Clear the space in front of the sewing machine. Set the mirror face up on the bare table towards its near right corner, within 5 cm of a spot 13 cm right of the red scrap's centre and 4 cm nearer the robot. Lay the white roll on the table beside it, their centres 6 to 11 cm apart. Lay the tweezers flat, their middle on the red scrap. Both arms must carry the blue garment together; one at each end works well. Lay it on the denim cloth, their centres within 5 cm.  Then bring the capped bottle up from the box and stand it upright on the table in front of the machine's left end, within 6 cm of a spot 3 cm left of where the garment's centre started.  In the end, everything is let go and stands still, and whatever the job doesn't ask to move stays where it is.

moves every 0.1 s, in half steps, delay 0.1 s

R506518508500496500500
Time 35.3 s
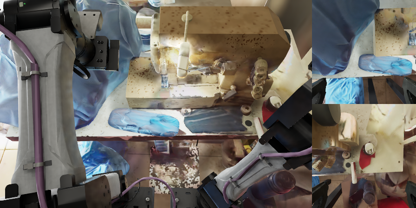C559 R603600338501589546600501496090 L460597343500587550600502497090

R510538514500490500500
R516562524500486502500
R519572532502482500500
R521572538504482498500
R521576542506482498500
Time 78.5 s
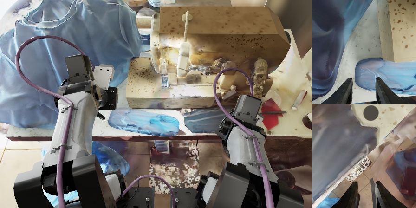C559 R560666321528589535573503432020 L457644347506583556599500490025

R444482525522484482500 L498544510516508498500
R450482529522488482500 L496542514518508498500
R451482531524490482500 L496538516520508498500
R451482533524490484500 L496534516520508500500
R451480535528492486500 L496530516522508500500
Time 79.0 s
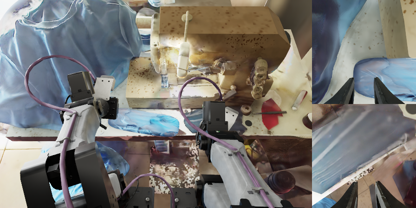C559 R544667324528584547586499450020 L456655346509579560599499487022

R449476541530492486500 L494526514522508500500
R443478543532490487500 L494526514522508498500
R439478545534488489500 L494522512520508498500
R437476547536488489500 L496516512520508500500
R457474541534496495500 L498506512518508500500
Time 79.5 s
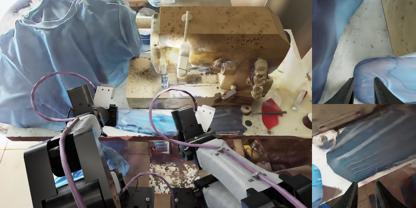C559 R530667328526576560594495465020 L455663346511575566599498486022

R461470541534498497500 L500500512516506500500
R463470539534498499500 L500500510514506500500
R459474535530494498500 L500502504510504500500
R463476531528496498500 L500506502508504500500
R474474530526498500500 L500504500506504500500
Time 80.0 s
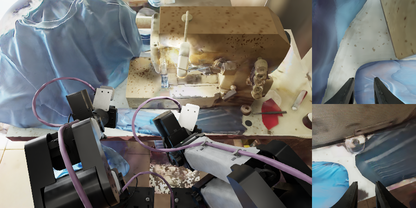C559 R522667332523568569596495473020 L455663347512570570599500484022

R478476526524500502500 L500506500506504500500
R482476524522500502500 L502504500504504498500
R482478520520500502500 L502506498
R484480520520500502500 L502506498
R484480518518500502500 L502506498504504498500
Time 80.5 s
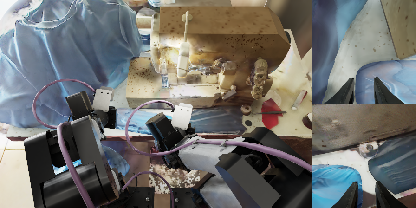C559 R517666334521563575597496476020 L454664347512569571599500484022

R484482518518500500500 L502506498
R488480516516500502500 L504506496
R494480514514502502500 L504504498
R498480514514504502500 L504502498
R500482512512504502500 L504502498
